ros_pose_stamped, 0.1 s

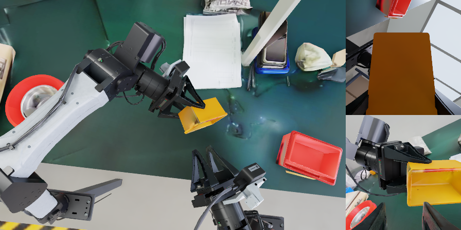R 198 -101 306, 89 45 -8, 35 -78 -53, 36. L 301 -72 267, -32 -88 -36, 31 -45 83, 53. Camera 176 -39 750, 21 2 -98, 11 -99 0
right_pose: {position: {x: 0.1981, y: -0.1012, z: 0.3064}, orientation: {x: -0.734, y: 0.032, z: -0.591, w: 0.333}}
right_gripper: {position: 0.0358}
left_pose: {position: {x: 0.3008, y: -0.0719, z: 0.2668}, orientation: {x: 0.823, y: 0.048, z: -0.225, w: 0.520}}
left_gripper: {position: 0.0531}

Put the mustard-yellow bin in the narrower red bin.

right_gripper: {position: 0.0370}
left_pose: {position: {x: 0.2999, y: -0.0746, z: 0.2780}, orientation: {x: 0.817, y: 0.043, z: -0.229, w: 0.527}}
left_gripper: {position: 0.0129}
